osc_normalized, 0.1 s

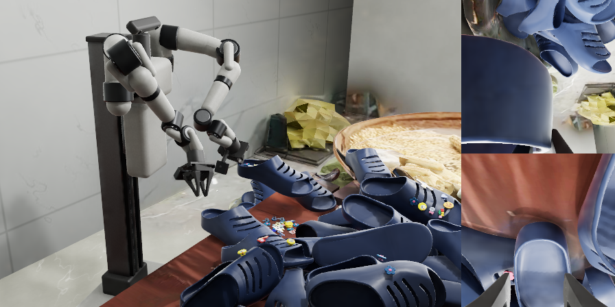R 303 -229 149, 36 -49 -79, 51 81 -27, 29. L 313 108 138, 10 63 -77, -98 21 5, 10. Camera 934 -1642 844, -33 88 -34, 94 35 0

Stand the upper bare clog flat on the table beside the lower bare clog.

[0.000, 0.000, 0.000, 0.000, 0.000, 0.000, 0.34, 0.008, -0.023, -0.071, -0.005, -0.019, -0.016, 1.00]
